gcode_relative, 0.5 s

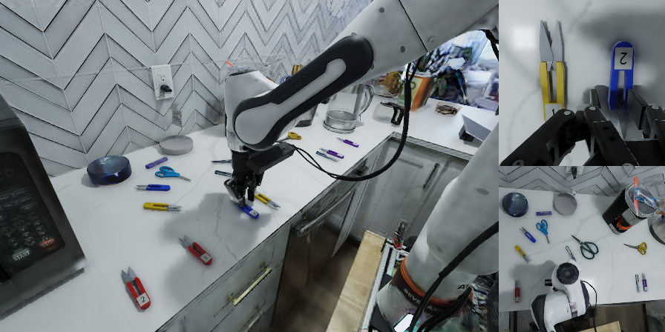R 452 73 26, -11 1 -99, 13 99 0, 33. Camera 152 512 478, 48 -70 -53, -81 -59 5

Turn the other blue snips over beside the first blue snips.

G91 G1 X16.8 Y7.0 Z38.3 A-0.6 B-4.3 C3.7 S34.8
